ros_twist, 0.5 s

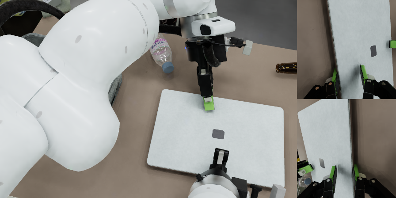R 376 -13 26, 68 -8 -73, -73 0 -68, 37. L 547 31 27, -57 -32 -76, -80 -1 61, 46. Camera 27 58 747, 56 14 -81, 24 -97 0

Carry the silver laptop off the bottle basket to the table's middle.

right_twist: {linear: {x: -0.019, y: -0.005, z: -0.002}, angular: {x: 0.05, y: -0.02, z: 0.05}}
right_gripper: {position: 0.037}
left_twist: {linear: {x: 0.014, y: -0.001, z: 0.001}, angular: {x: 0.01, y: -0.10, z: 0.00}}
left_gripper: {position: 0.047}
